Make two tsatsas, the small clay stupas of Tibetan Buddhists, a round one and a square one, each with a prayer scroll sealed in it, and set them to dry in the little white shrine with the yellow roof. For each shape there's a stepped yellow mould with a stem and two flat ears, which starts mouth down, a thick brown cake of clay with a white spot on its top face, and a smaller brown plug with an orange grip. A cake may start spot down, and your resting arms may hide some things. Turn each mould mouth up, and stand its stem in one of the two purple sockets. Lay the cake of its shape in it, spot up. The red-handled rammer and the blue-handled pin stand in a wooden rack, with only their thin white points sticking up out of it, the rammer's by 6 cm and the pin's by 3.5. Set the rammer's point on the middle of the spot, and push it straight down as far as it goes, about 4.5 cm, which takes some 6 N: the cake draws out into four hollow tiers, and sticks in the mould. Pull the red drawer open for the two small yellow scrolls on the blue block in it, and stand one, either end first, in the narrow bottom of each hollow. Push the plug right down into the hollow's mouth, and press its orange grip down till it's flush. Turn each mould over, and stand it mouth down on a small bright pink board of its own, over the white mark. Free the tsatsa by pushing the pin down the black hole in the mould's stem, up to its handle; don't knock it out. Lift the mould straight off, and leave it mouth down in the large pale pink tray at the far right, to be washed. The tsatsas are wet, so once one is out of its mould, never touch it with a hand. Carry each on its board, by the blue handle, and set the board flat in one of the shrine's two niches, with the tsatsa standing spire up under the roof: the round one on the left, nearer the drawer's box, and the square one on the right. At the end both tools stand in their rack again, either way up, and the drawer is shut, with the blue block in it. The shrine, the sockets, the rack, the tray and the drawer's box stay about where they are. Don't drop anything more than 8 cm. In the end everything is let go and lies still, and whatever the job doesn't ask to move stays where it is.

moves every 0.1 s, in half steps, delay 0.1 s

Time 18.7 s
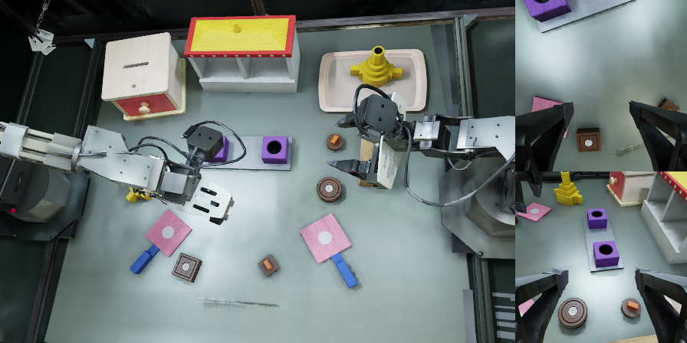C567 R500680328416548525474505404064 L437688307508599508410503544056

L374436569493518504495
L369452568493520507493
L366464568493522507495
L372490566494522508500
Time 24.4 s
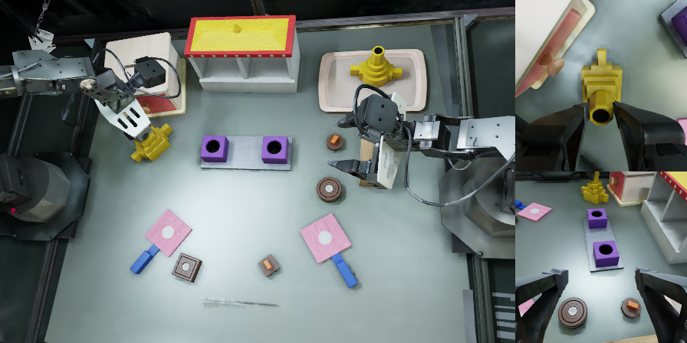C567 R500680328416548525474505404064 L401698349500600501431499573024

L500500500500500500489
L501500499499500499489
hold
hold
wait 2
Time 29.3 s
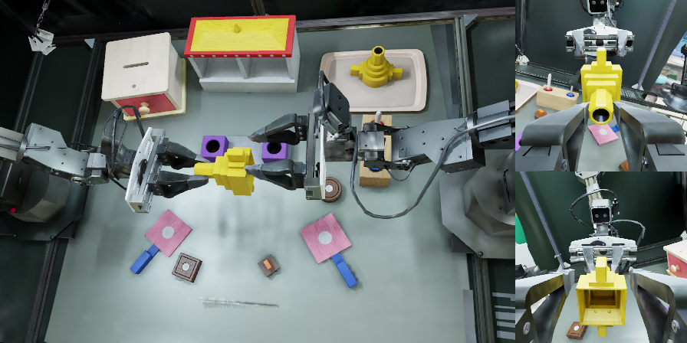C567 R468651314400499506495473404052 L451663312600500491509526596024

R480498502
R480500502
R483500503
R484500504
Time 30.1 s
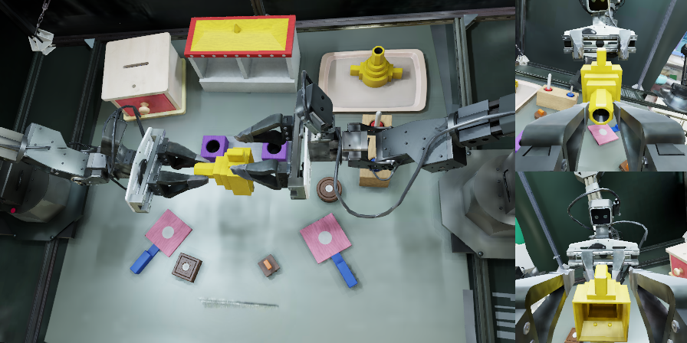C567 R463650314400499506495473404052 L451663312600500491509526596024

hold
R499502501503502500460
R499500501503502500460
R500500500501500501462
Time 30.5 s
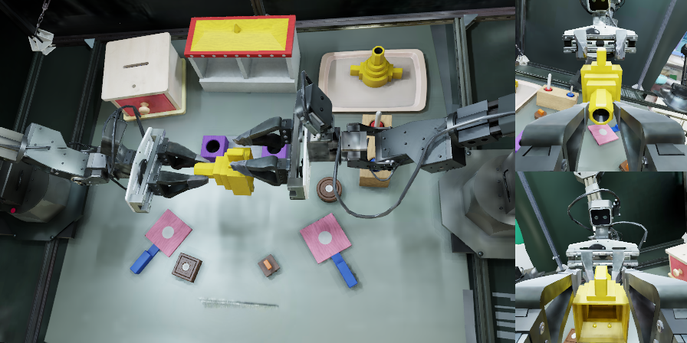C567 R463650314400499506494474404020 L451663312600500491509526596024

R499500501500500500481
R499500501500500500489
R500500503500500500489
R500502503500500500489
hold
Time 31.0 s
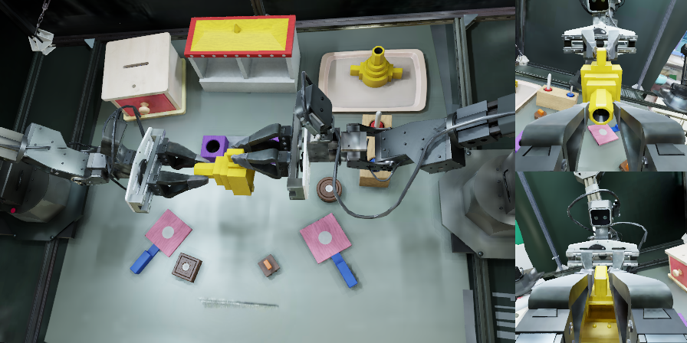C567 R463650314400499506494474404012 L451662312600500491509525596024

hold
hold
hold
L500500497500500500518
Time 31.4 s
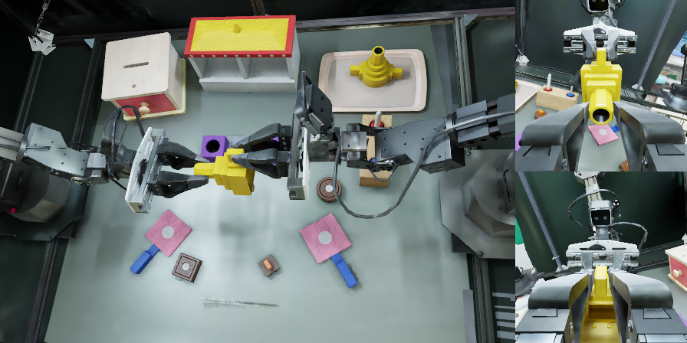C567 R463650314400499506495474404012 L451662312600500491509525596024

L500500497500500500518
L499500499500500500513
hold
L499500496
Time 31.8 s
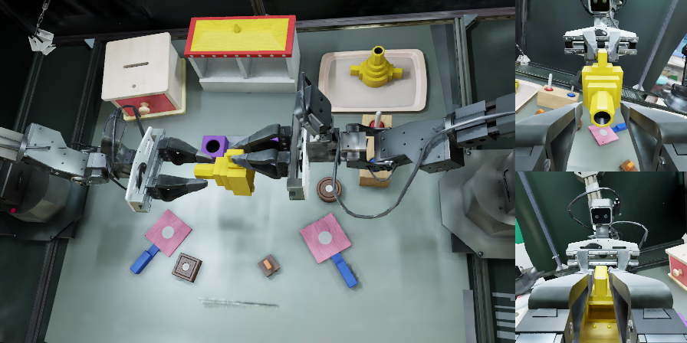C567 R462651314400499506495474404012 L451662312600500491508526596041

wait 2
R518496499 L476500501
R538498496 L453500501
R541500505493504493490 L438506505
R534502515485506484490 L433512503
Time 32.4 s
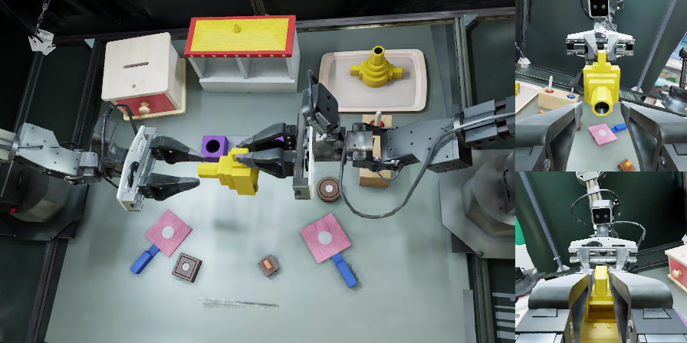C567 R466649314400499506494473404012 L445660312600498491509526596041

R522508537468514470490 L455514502
R515514555457522458490 L477514500
R507516571450532448490 L489516500
R507520577444536442490 L492518500
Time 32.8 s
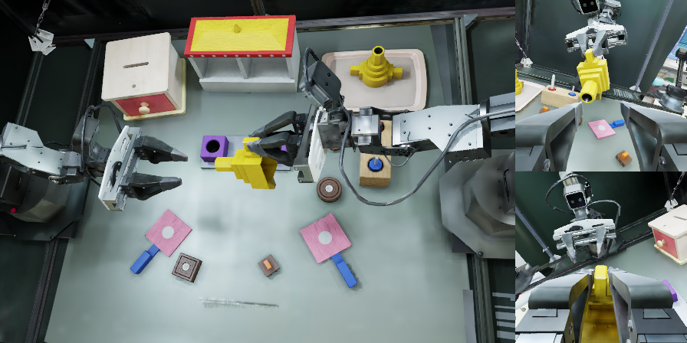C567 R469652322405526515474455415012 L440660313600497491509526596041

R506520564450534448490 L493516498
R505518551460530458490 L494516500
R503524547465528458490 L494514500
R502526551463532453490 L497510500
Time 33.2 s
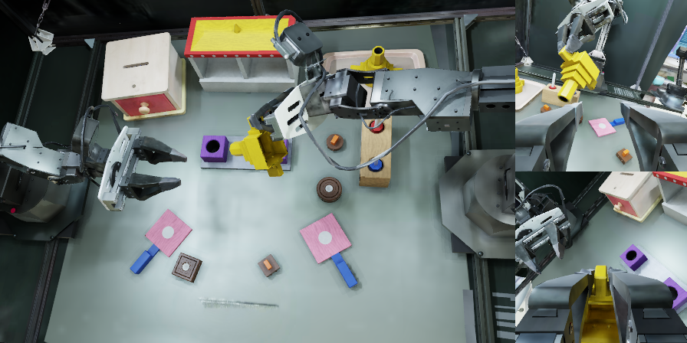C567 R470656332421557521444444439012 L440661313600499491509526596041

R505532554460536450490 L500506500
R506534552461538448490 L500506500
R506536547463538450490
R508536548464538448490
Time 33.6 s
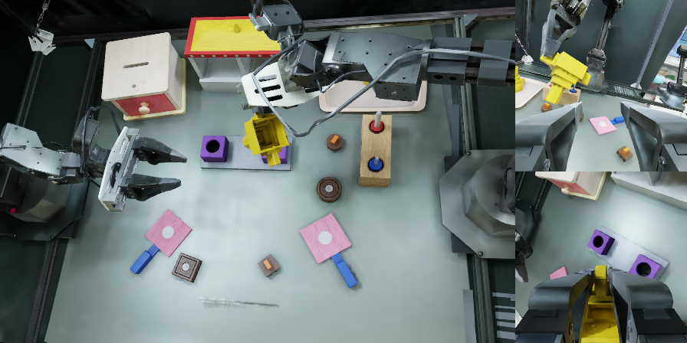C567 R471663341448583519416455469012 L439662313600499491509526596041

R506540544466538447490
R508546543467540446490
R509554533468538444490
R509558530470534446490
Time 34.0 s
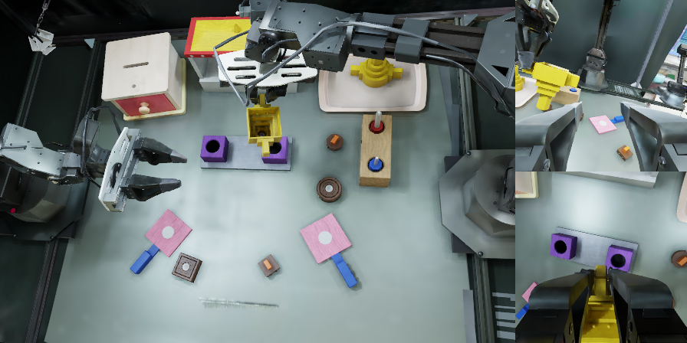C567 R471672348483598508401483499012 L439662313600500491509526596041

R508562517481520463490
R507564510490510481490
R503538503497504494490
R503516500
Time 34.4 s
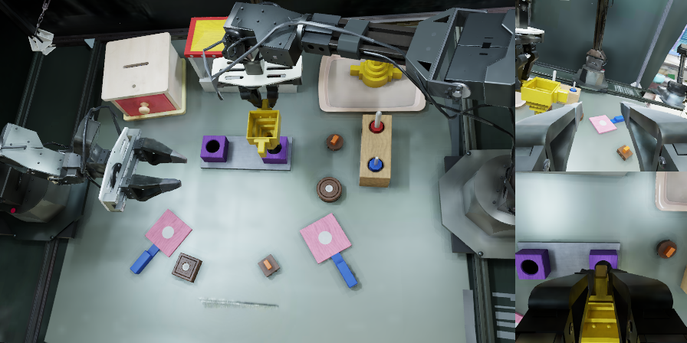C567 R471682351499600501400499509012 L439662313600500491509526596041

R509504497
R511500497
R511500497
R509498497
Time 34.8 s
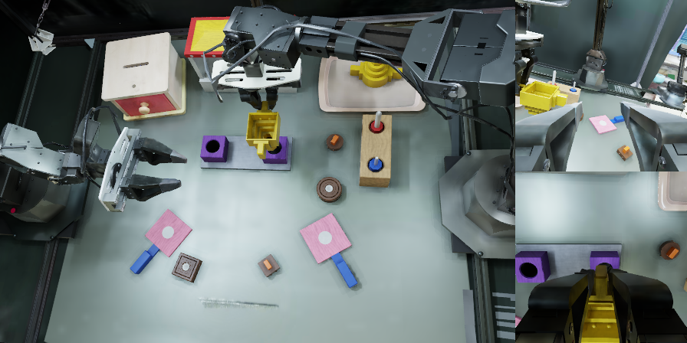C567 R471684350500600500400500510012 L439662313600500491509526596041

R506496500
R503494500
R501494501
R501492501
R500494500
R501496501
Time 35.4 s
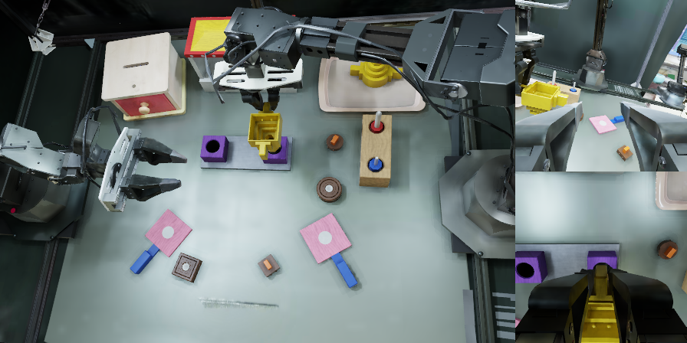C567 R472683350500600500400500510012 L439662313600500491509526596041

hold
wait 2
R501502504501502501490
R504500507504504504490
R504510507
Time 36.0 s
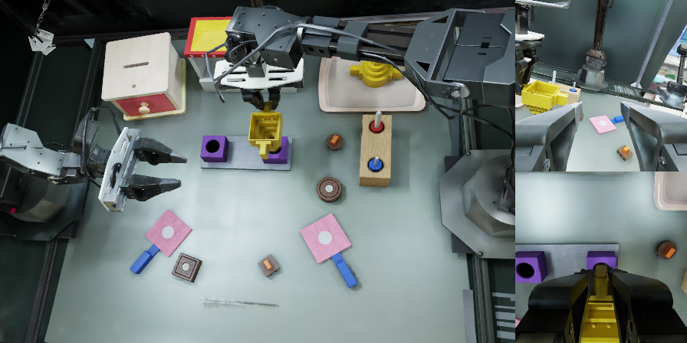C567 R473683351499600501401499511012 L439662313600500491509526596041

R501516504
R500518500
R499514501
R499514501
